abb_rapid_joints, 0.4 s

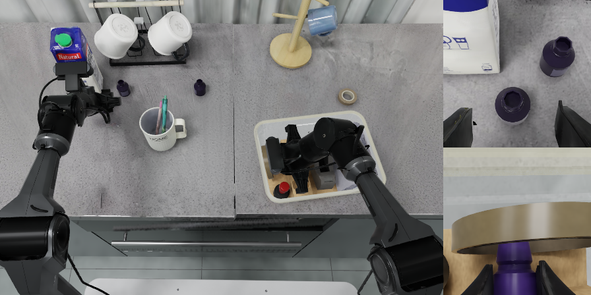R joints 13 99 -77 23 64 -90, 335 -135 55, 7 34 -94, 98 14 12, 25. L joints 0 104 -86 0 35 -5, 494 328 97, 64 6 -77, 9 -100 0, 51. Camera -3 8 849, 44 0 -90, 1 -100 1
T_ROB_R: MoveAbsJ [12.9,98.7,-77.4,23.2,64.1,-90.3], vmax, fine, tool0;
T_ROB_R: g_MoveTo 25.1;
T_ROB_L: MoveAbsJ [0.0,103.9,-86.0,0.1,34.5,-5.3], vmax, fine, tool0;
T_ROB_L: g_MoveTo 50.9;

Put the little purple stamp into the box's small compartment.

T_ROB_R: MoveAbsJ [12.9,98.7,-77.5,23.1,64.1,-90.3], vmax, fine, tool0;
T_ROB_R: g_MoveTo 40.1;
T_ROB_L: g_MoveTo 50.2;
